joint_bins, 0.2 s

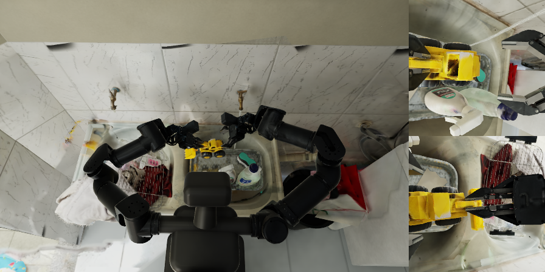R joints 64 -130 -63 -110 -70 28 42, 434 -80 252, -4 61 -79, 100 4 -2, 72. L joints -61 48 -59 -120 50 58 -37, 426 35 208, 9 -69 -71, -99 -12 -1, 13. Camera -147 -4 1326, 49 1 -87, 2 -100 0

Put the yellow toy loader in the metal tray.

128 128 128 128 128 128 128 171 127 125 127 129 127 128 127 0
